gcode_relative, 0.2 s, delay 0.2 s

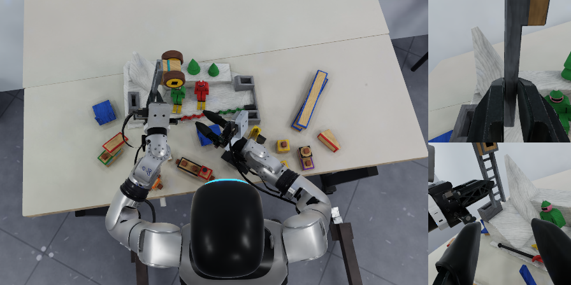R 323 53 121, 58 79 19, 77 -46 -45, 44. L 383 172 155, 100 7 -6, 5 -96 -27, 10. Camera -32 36 1013, 31 -1 -95, -4 -100 0

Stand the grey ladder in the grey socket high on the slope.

T1 G91 G1 X0.4 Y-0.4 Z-0.2 A0.0 B0.0 C0.0 S45.5
T2 G91 G1 X0.4 Y0.2 Z-0.1 A0.0 B0.0 C0.0 S0.0
